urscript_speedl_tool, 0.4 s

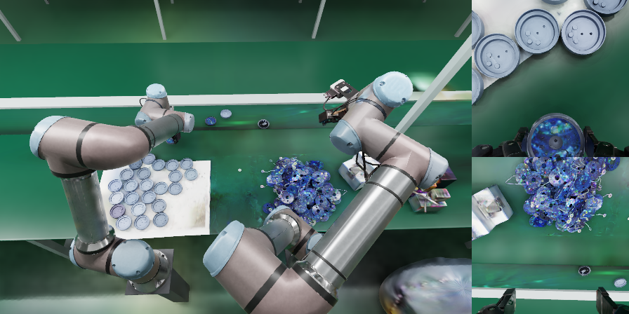R 346 629 579, 1 87 50, -100 3 -3, 88. L -316 1006 797, 0 100 0, -84 0 55, 64. Camera 1062, 1 83 56, 100 -1 0

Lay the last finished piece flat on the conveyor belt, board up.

speedl(in_tool([0.000, 0.000, 0.000, 0.00, 0.00, 0.00]), a=5) # right
rq_move(0) # right
speedl(in_tool([-0.181, 0.104, 0.049, 0.00, 0.00, 0.00]), a=5) # left
rq_move(115) # left
